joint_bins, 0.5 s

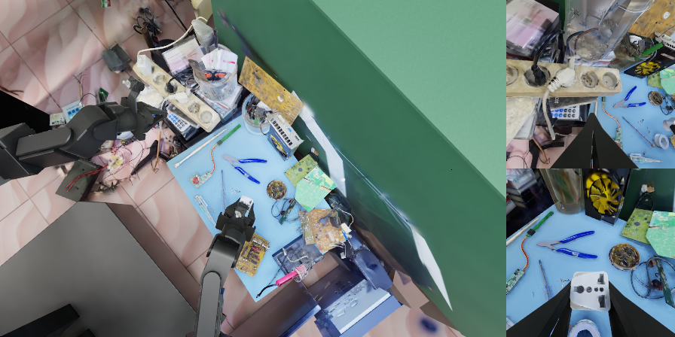R joints -25 20 47 -87 -32 -17 36, 511 -65 86, 73 35 -59, 43 -90 -1, 36. L joints 25 -36 -30 106 55 40 -52, 507 246 197, 72 -18 -67, 5 -95 31, 0. Camera 505 -105 933, 11 12 -99, 74 -67 0

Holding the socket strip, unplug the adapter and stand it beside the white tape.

133 124 129 146 128 133 109 0 128 128 128 128 128 128 128 0
